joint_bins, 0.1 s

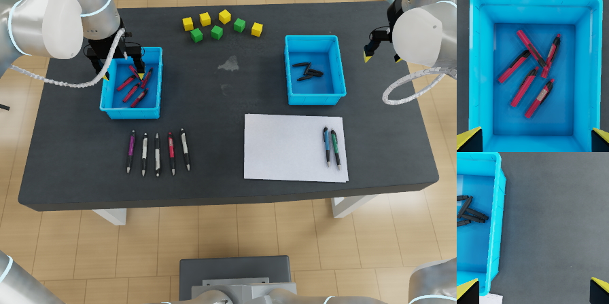R joints 50 -30 -51 105 -22 33 13, 670 -399 182, 12 10 -99, 5 -99 -9, 85. L joints -14 -35 19 81 35 19 -12, 651 320 150, 3 -3 -100, 0 -100 3, 85. Camera 72 58 967, 38 -3 -92, -3 -100 1

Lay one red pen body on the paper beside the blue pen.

126 124 128 121 129 120 127 255 128 127 129 127 128 127 128 255
